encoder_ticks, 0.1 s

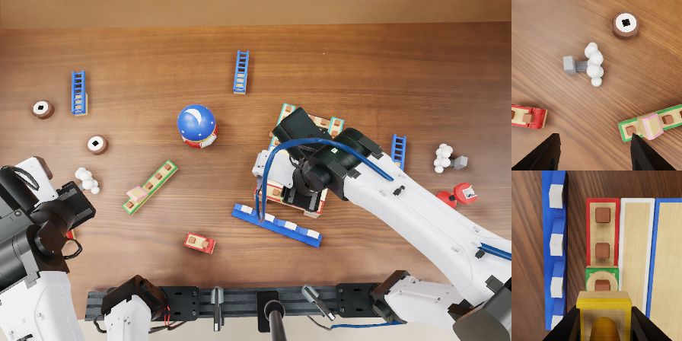R joints 38 87 67 -60 -6 -34, 224 -54 135, 6 18 -98, 95 -30 0, 31. L joints 32 49 47 -53 0 1, 195 377 190, 48 30 -82, 53 -85 0, 43. Camera 61 29 780, 30 -1 -95, -2 -100 0
2479,3040,2806,1365,1976,1659,31,2417,2603,2578,1446,2044,2056,43

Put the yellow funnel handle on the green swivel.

2481,3040,2795,1378,1979,1674,0,2417,2603,2578,1446,2044,2056,44
